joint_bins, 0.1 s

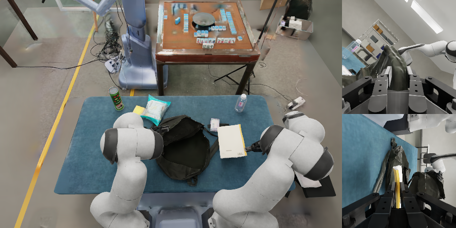R joints -31 25 -18 -120 39 80 63, 345 -411 165, -7 92 -38, -1 38 92, 7. L joints -37 33 47 -138 -102 55 68, 449 58 247, 7 -97 22, -71 11 69, 26. Camera -80 41 1226, 54 -1 -84, -3 -100 0

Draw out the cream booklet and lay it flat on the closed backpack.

128 128 128 128 128 128 128 0 128 128 128 128 128 128 128 0
